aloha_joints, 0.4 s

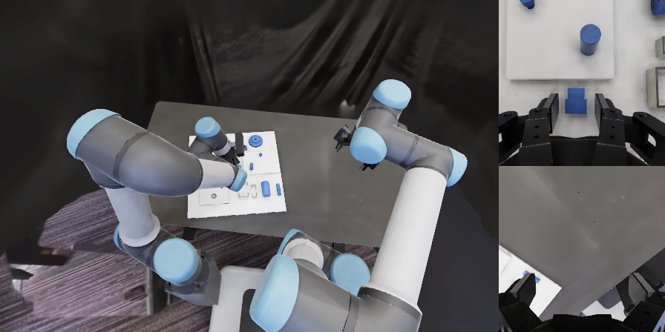R joints -204 -116 116 -90 -89 18, 334 -250 306, 0 2 -100, -68 -73 -1, 85. L joints -205 -77 136 -161 -105 54, 426 124 34, 5 -32 -95, -99 -15 0, 35. Camera -151 37 1080, 48 3 -87, 8 -100 1
[-3.578, -1.339, 2.381, -2.804, -1.841, 0.951, 0.41, -3.564, -2.026, 2.030, -1.570, -1.556, 0.320, 1.00]

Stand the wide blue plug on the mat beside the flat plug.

[-3.464, -1.266, 2.419, -2.991, -2.040, 1.027, 0.41, -3.564, -2.026, 2.030, -1.570, -1.556, 0.320, 1.00]
